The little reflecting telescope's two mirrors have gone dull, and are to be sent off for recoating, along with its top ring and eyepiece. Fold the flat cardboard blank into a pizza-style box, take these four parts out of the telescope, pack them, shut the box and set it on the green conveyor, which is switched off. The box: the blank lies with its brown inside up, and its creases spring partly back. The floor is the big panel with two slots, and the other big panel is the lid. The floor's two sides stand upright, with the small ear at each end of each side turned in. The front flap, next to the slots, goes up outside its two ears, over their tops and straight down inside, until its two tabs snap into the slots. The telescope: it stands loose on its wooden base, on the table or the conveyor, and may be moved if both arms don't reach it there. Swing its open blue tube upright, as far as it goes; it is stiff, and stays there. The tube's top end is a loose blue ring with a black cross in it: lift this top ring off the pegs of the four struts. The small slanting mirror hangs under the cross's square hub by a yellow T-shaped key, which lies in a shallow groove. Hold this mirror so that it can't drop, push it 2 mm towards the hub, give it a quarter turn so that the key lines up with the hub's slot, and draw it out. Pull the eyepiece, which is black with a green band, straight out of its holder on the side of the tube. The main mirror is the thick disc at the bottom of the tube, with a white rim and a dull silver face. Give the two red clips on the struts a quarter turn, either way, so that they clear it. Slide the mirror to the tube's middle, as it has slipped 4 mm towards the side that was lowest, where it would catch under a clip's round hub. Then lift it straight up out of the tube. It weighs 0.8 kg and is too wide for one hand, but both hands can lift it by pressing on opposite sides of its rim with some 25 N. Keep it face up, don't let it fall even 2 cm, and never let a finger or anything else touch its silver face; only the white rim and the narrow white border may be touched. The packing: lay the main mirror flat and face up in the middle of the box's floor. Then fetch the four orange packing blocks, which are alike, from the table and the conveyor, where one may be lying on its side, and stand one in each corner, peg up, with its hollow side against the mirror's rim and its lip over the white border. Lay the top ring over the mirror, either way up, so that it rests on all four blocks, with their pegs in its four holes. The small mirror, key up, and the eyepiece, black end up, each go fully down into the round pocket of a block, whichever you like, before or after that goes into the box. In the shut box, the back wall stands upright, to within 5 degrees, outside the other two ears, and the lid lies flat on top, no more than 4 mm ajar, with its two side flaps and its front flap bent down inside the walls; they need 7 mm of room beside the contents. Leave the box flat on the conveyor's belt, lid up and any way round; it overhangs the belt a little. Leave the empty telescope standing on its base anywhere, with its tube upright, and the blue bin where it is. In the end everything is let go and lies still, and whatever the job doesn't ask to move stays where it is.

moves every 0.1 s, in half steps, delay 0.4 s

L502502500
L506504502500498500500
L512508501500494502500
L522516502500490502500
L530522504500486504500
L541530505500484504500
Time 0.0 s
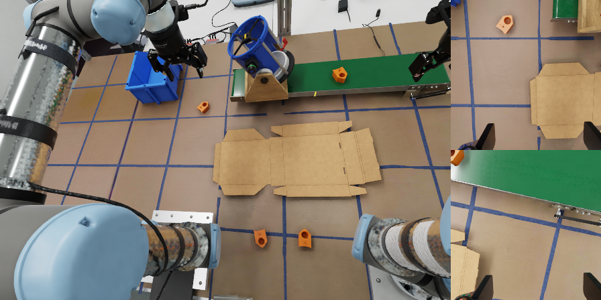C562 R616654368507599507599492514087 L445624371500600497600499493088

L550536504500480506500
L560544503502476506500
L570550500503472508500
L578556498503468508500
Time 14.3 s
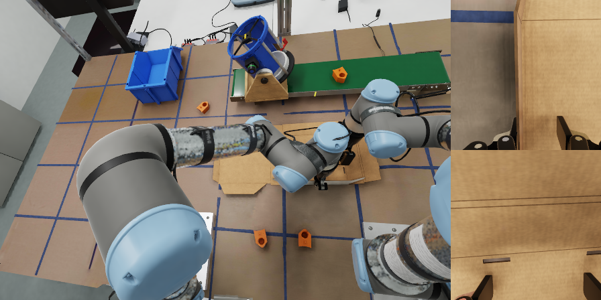C562 R558715339482598488495487401087 L537709315499600500505500600025

hold
hold
hold
hold
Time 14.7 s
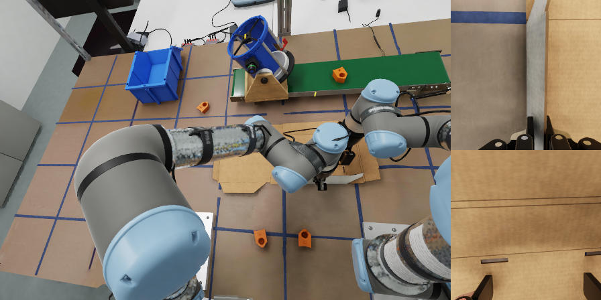C562 R558715339482598488495487401088 L537709315500600500505500600013

hold
hold
hold
hold
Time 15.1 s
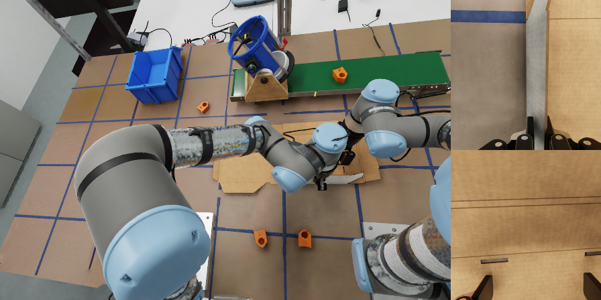C562 R558715339482598488495487401088 L537709315500600500505500600013

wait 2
L500498496500500502500
L500498494
L499498492
L499498490
L499498490
L499496490
L497496490500502502500
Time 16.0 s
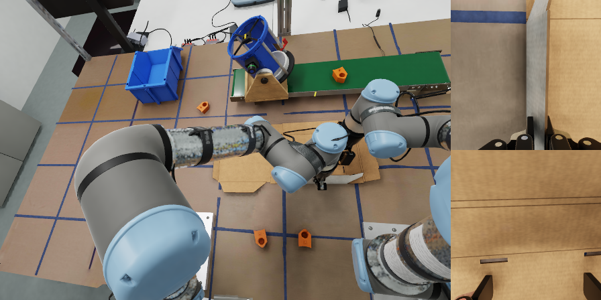C562 R558715339482598488495487401088 L537709315500600500505500600013

L497496490
L497496488
L497496488
L497496488
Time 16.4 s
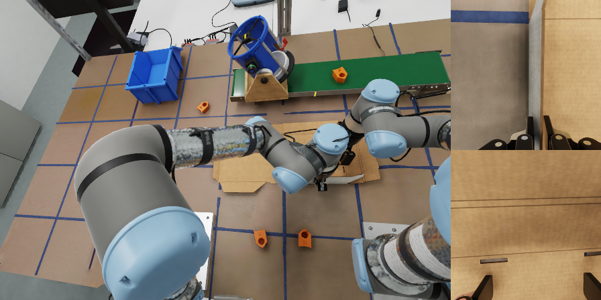C562 R558715339482598488495487401088 L537709314500600500505500600013

L497498488500502500500
L497498490
L499498492
L500498494500502500487
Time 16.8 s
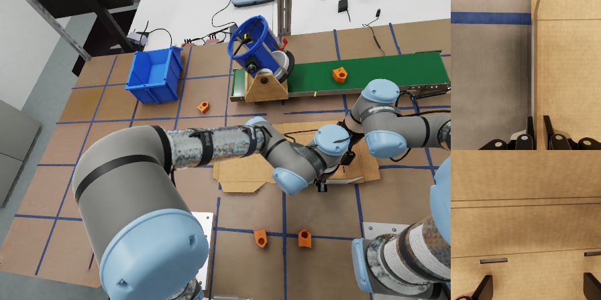C562 R558715339482598488495487401088 L537708313499600500505500600013

L500498496500502500487
L500498496500502500487
hold
L500500498500500500494
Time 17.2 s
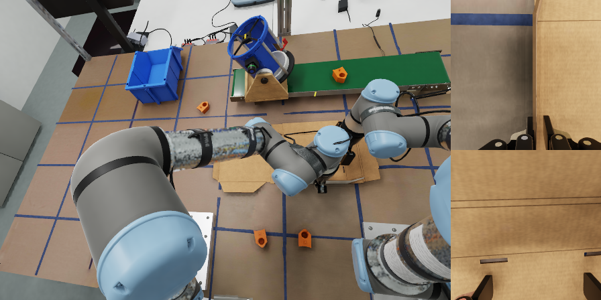C562 R558715339482598488495487401088 L537708313499600500506500600013

hold
hold
hold
hold
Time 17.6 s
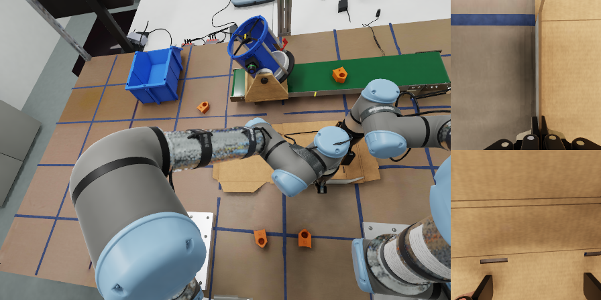C562 R558715339482598488495487401088 L537708312499600500506500600004

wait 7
R503494492
R507484483502502500500
R510476475
R514468473504502500500
R514466471506502500500
R516464471506502500500
R516464471506502500500
R512470475
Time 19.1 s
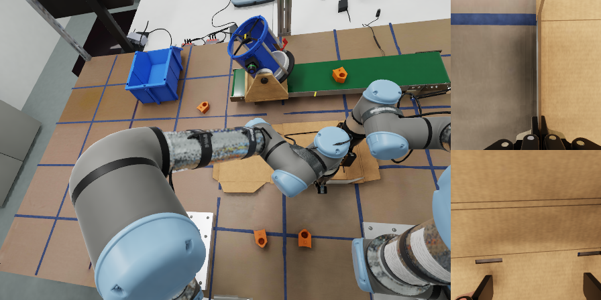C562 R558713336482598488495487401087 L537708312499600500506500600004

R514472473504502498500
R514474471504502498500
R514478473
R515482469
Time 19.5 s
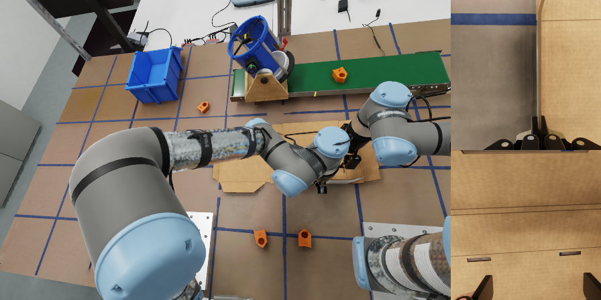C562 R560709333482598491494489401087 L537708312499600500506500600004

R519484466
R517488468
R519492466
R521496464
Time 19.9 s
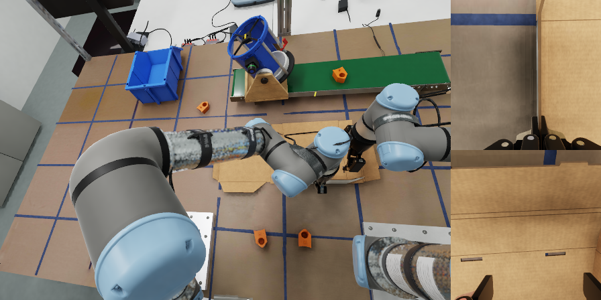C562 R561707330482598492494491401087 L537708312499600500506500600004

R523498462
R525498458
R525498458
R526500456
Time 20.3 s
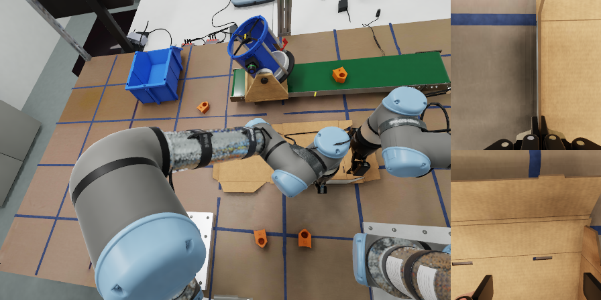C562 R563705326482598492493491401087 L537708312499600500506500600004

R521500464
R519502468
R516504475
R514510479
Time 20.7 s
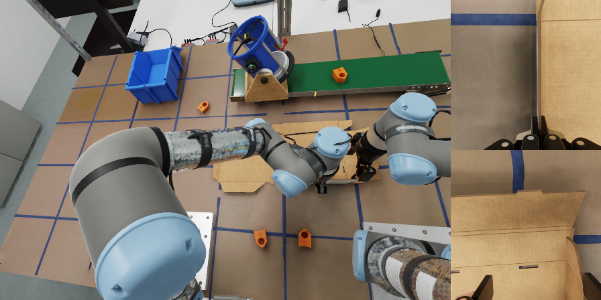C562 R566705321482598492493491401087 L537708312499600500506500600004

R511514485
R509524489
R508532495
R506540498
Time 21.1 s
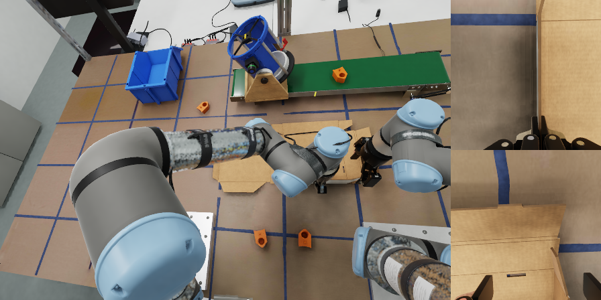C562 R568705317482598492493491401087 L537708312499600500506500600004

R506542498
R505532512
R506522524
R505512536
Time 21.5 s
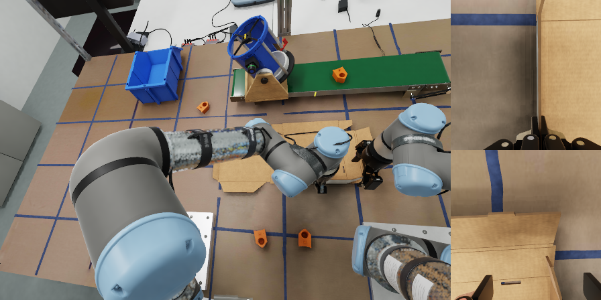C562 R569708316482598492493491401087 L537708312499600500506500600004

R506506544
R503500540
R503500536
R501498534
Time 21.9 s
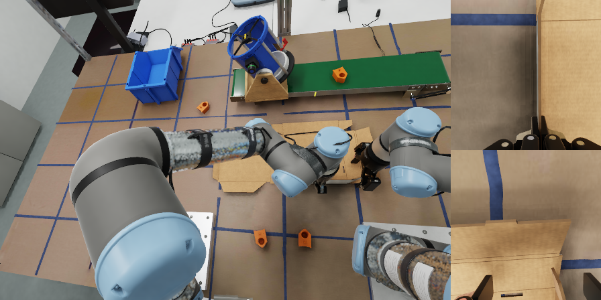C562 R570712317482598492493491401087 L537708312499600500506500600004

R499498534
R497498534
R491498537
R487498541
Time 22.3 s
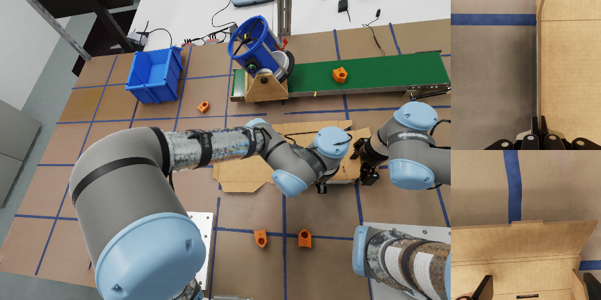C562 R570713321482598492493491401087 L537708312499600500506500600004

R485498539
R489494541500494498500
R495492543496490494500
R500488546493484491500
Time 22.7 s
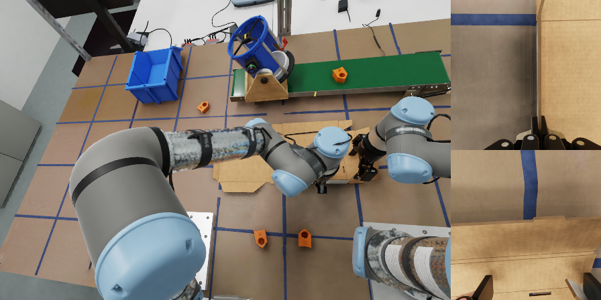C562 R569713325482598492493491401087 L537708312499600500506500600004

R504486546491482489500
R503488540491484489500
R503486542491482489500
R505486542489482489500
